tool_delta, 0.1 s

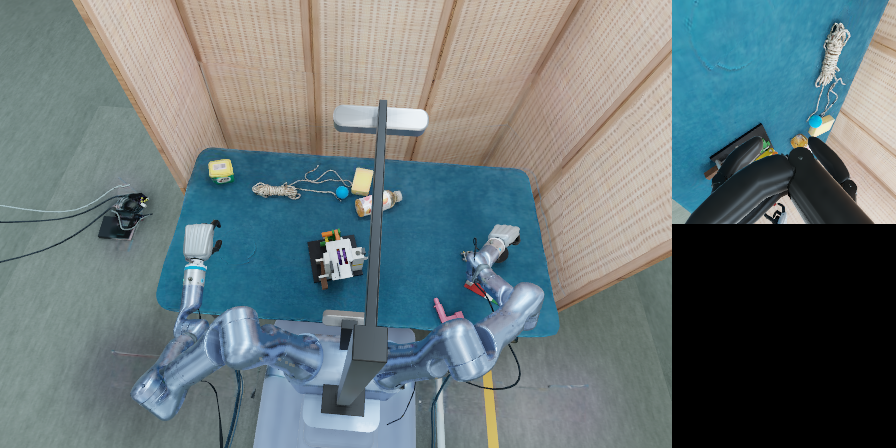R 599 1226 568, -1 100 1, 44 -1 90, 88, tips -41 83 131, -51 153 137, -52 87 95, -55 85 65, -70 83 53. L -346 1078 538, 51 70 50, -1 -57 82, 39, tips 23 97 120, 45 125 139, 38 76 82, 48 74 63, 62 70 51. Camera 1297, 2 88 47, 100 -2 0

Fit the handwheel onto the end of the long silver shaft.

R494498505500500500506t500500500i500500500 L500500500500500500505t500500500i500499500l500500500
